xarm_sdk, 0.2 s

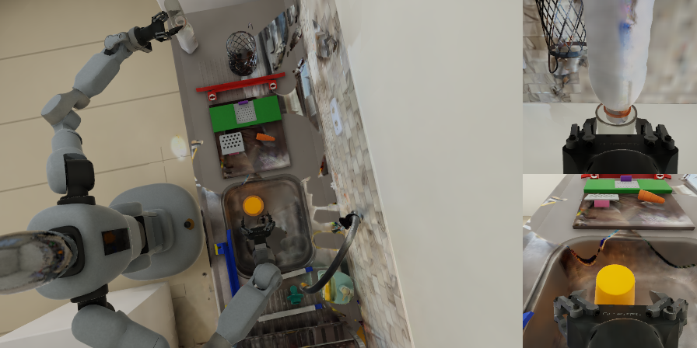R 523 -7 -6, 1 77 -64, 100 -1 0, 97. L 391 744 218, 91 -1 42, 1 100 1, 57. Camera 537 16 1456, 3 9 -100, 98 -19 1
right.set_servo_cartesian([523.0, -7.1, -5.8, 179.8, -50.3, 89.7])
right.set_gripper_position(809)
left.set_servo_cartesian([390.9, 743.8, 217.7, 0.8, 65.3, 0.2])
left.set_gripper_position(479)

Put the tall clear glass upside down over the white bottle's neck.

right.set_servo_cartesian([522.9, -7.0, -5.8, 179.8, -50.3, 89.8])
right.set_gripper_position(819)
left.set_servo_cartesian([390.0, 744.9, 214.6, 0.1, 64.7, -0.4])
left.set_gripper_position(130)
